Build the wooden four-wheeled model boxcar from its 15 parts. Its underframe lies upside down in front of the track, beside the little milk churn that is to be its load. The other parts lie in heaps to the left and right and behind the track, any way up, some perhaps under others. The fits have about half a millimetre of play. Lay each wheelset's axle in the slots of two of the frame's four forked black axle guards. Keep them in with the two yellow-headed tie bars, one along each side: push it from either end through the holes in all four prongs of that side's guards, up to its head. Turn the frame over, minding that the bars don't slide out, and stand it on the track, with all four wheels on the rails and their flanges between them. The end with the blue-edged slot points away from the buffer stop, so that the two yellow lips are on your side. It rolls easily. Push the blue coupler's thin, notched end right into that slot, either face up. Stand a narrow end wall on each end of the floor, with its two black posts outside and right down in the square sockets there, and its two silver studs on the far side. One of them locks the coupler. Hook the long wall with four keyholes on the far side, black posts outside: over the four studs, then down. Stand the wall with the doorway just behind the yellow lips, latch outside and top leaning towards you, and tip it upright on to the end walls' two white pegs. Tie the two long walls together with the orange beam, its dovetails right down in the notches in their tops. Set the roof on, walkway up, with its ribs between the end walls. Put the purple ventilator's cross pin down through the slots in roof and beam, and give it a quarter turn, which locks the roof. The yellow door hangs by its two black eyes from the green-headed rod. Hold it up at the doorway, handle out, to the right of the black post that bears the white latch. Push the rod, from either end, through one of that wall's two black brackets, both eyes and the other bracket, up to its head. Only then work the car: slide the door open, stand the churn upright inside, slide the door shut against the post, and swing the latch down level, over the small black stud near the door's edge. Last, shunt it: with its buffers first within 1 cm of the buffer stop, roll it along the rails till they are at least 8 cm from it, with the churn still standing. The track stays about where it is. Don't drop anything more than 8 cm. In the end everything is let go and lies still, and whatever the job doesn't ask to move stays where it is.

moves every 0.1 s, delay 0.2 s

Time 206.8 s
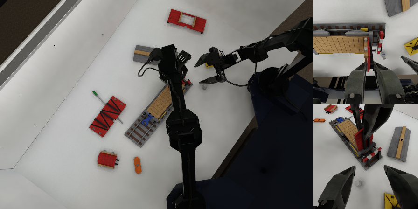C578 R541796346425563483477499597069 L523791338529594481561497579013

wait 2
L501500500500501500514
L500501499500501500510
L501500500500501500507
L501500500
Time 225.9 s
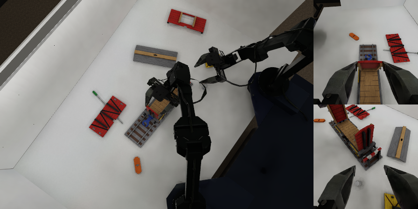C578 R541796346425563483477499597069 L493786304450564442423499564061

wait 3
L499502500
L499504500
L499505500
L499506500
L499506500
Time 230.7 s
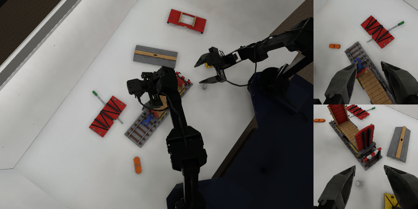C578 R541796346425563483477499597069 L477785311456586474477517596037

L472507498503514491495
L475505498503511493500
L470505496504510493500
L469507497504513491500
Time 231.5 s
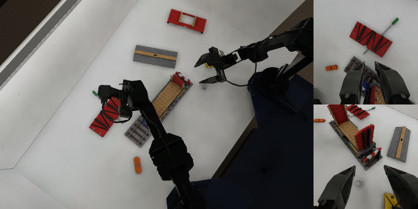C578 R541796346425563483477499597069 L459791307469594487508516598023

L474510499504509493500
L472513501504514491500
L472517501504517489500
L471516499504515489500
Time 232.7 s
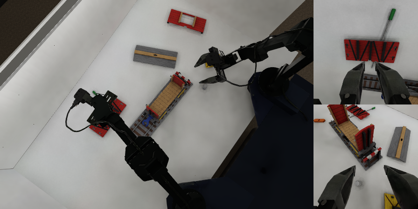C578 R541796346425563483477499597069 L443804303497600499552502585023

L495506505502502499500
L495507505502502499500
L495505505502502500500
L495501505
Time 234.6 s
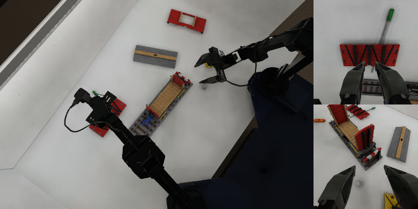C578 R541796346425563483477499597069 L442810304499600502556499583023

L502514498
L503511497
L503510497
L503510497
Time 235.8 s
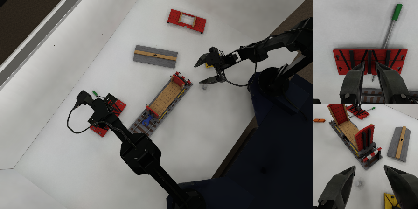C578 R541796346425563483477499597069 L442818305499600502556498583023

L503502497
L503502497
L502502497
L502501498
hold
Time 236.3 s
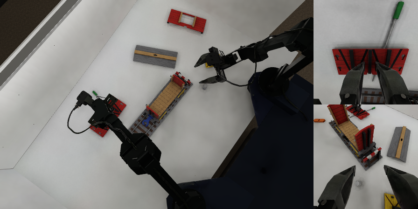C578 R541796346425563483477499597069 L442819304500600502556499583023

L500500500500500500478
L500500500501500500478
L500501499500500500490
L500500500500500500494
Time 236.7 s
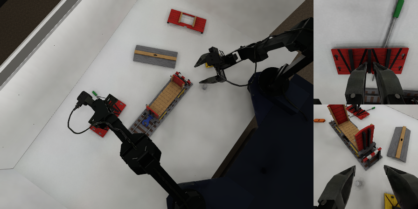C578 R541796346425563483477499597069 L442819304500600502556498583009

L500500499500500500494
L500500499500500500494
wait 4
R497495499499508503460 L499485500
R495491497498515504460 L499470500
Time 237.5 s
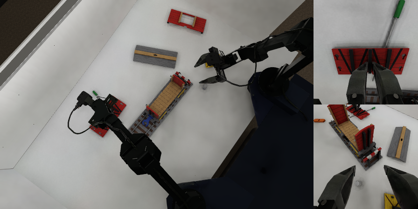C578 R541796346425563483477499597069 L442819304500600502556498583008

R490480493498517508462 L500458501502500499494
R486472491498517510481 L499451504505500499494
R481461489496516514492 L506447511511500495494
R478455487494514515500 L515445518516500492494
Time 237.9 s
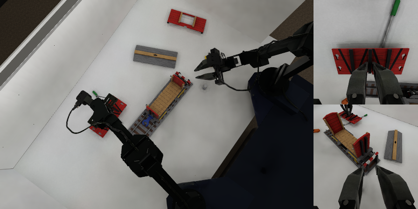C578 R538791345418558494492499600022 L443812303503600502556497583008

R475452486490514515500 L524443525517499491494
R472450487488513515500 L530445529516499491494
R469450488485512515500 L535447531515500491494
R469452489484512513500 L539449533515501492494
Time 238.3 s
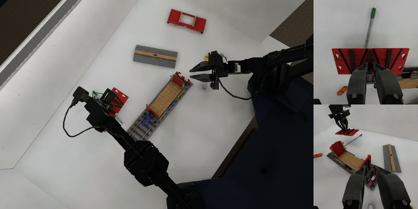C578 R530776340410543505509506599018 L449795308512598517554479581008

R469456490483512511500 L542451535514502492494
R470460490481511509500 L542451536514502492494
R474467492482510507500 L539457532513502493494
R478474494485508505500 L533460530512501494494
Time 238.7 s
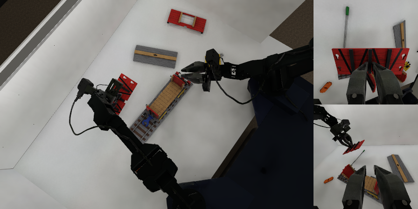C578 R520761336406531512521527594018 L460780318522592533550461577008

R481479495487507503500 L530462527511500495494
R481482496487507502500 L529463526512500494494
R482486496487506502500 L529463527513501494494
R483488497488506502500 L526466525513501494494
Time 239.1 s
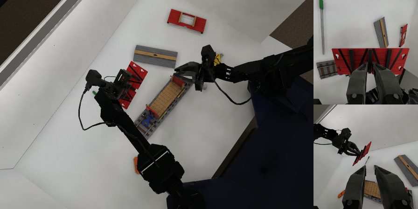C578 R513753334406529517529546584018 L471770327529585543547448571008

R487490498492504501500 L519474518510501496494
R486492498490505500500 L517476516512501495494
R485494499487506500500 L516478515514501493494
R486494498488505500500 L514481512513501493494
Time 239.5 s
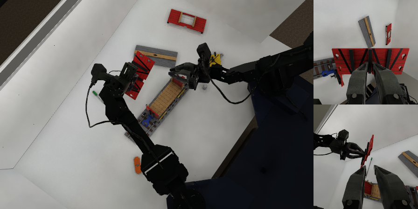C578 R508750334407531520535557574018 L478762334535577553542436565008

R486496499493503500500 L509486508508500496494
R486498500497501500500 L504490504504500498494
R487499501499501500500 L502492503
R488498502 L502492502
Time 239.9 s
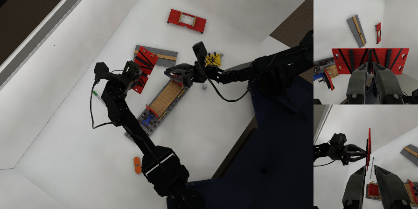C578 R504750334409535522540566564018 L482758337541568561538427557008

R488497502499501501500 L501492502
R488498503498501501500 L501493502
R488498503 L501494502
R491497504 L501495502
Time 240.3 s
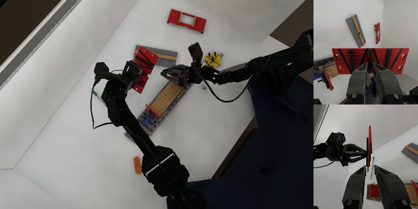C578 R501751333409536522541567562018 L482758337541568561537426557008

R494495503 L500496501
R496495502 L500496502
R496495501 L500498501
R496495501
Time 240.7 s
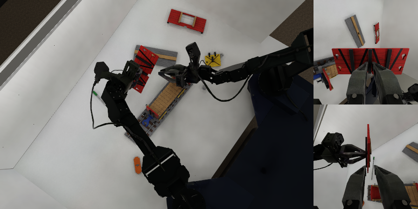C578 R500752334409536522542567561018 L482757337541567562538426556008

R496495501
R497496502
R498497501
hold
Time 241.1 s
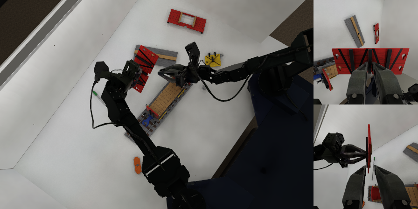C578 R499751334409535522541568561018 L482757337541567562538426556008

hold
hold
R494502502
R489504503
R490504504
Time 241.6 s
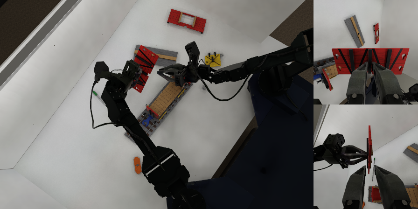C578 R498751334409535522541567562018 L482757337541567562538426556008

R491504503
R491503503
R491503503
R494502502
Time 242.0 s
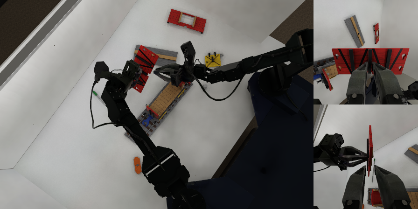C578 R495752335409535522541567562018 L482757337541567562538426556008

R495502502
R494502502
R492502503
R493502503
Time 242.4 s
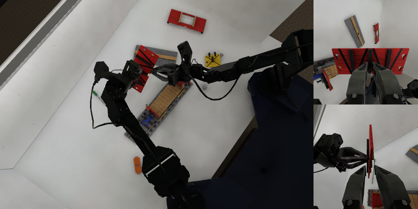C578 R492753335409535522541567562018 L482757337541567562538426556008

R496501502
hold
hold
hold
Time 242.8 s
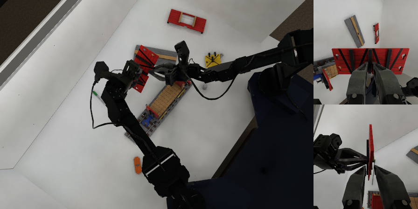C578 R490754336409535522541567562018 L482757337541567562538426556008

hold
hold
hold
R500499501499501500483
R500499501499501500483
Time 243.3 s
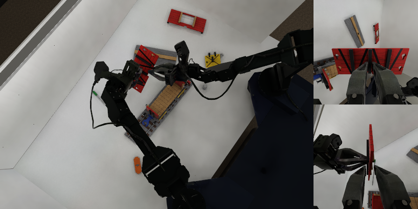C578 R490754336409535522541567562018 L482757337541567562538426556008

R500500500500500500495
hold
hold
hold
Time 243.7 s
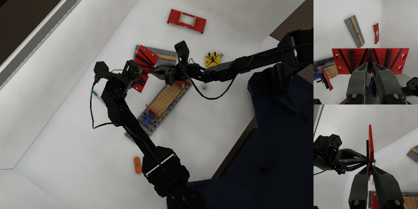C578 R490754336409535522541568561004 L482756337541567562538426556008

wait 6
L500500500500500500514
L501500500500500500509
L500500500500500500505
hold
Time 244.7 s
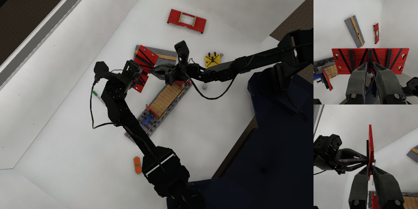C578 R490754336409535522541568561004 L482756337541567562538426556017

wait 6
L496493494
L491485487
L487479482
L482477479
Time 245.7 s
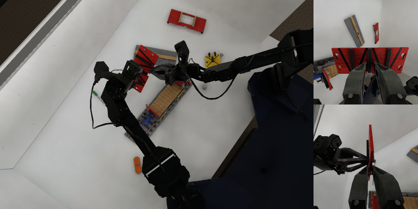C578 R490754336409535522541568561005 L482755337541567562538426555016

L488484486
L493493493
L497498498
hold
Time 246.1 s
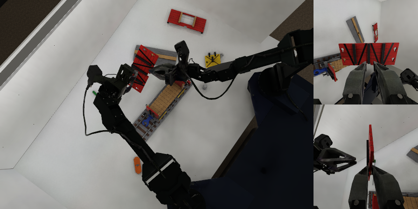C578 R490754336409535522541568561005 L478749331541567562538426555016

hold
R505499499492500499497
R509498498485500498497
R511499499481500497497
R510501501479500497497
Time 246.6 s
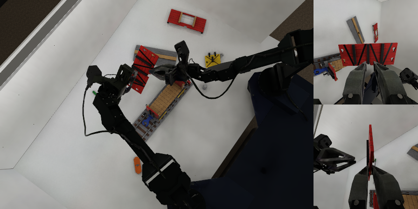C578 R491754335409537520542570557005 L478749331541567562538426555016

R508507500479501495497
R507509501481501494497
R505511501480501493497
R502510501480502493497
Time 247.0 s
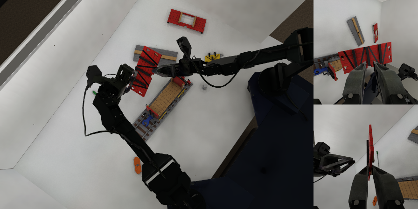C578 R494756336412547510548581533004 L478749331541567562538426555016

R500510502482503492497 L502502499505496505540
R498511502482503492497 L504504498511491509540
R497515503481504490497 L511510494513488513540
R496516503481504490497 L518516490512488515521
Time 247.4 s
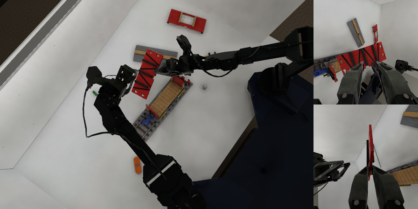C578 R495760336418558501557581512004 L478749330534565568539425553048

R496515503483504490497 L527524487508490516509
R496514502484504491497 L531528484504492516500
R496510501489503493497 L526526485502494513500
R496509501490503493497 L526528484499496513500
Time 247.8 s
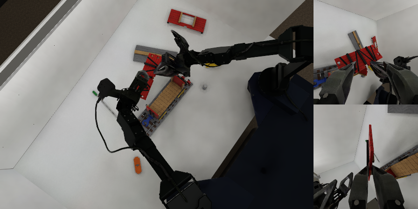C578 R494766337426567493567573490004 L485753327512560579548427549068

R496510501489503492497 L527531482498497514500
R497510501489503492497 L529531483497498514500
R497510502489504492497 L529532482496500515500
R497511501489504491497 L529534481494501516500
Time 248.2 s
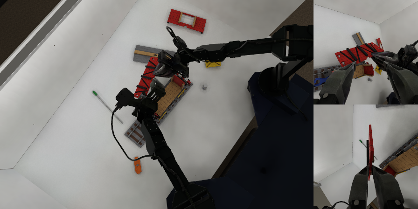C578 R494770338433573487574564477004 L493760322498560580558436550068

R497510501490504492497 L526531482494501514500
R497511501489504491497 L527532481493502516500
R497512501487505489497 L527534479492503518500
R498509501490504491497 L521528484493503514500
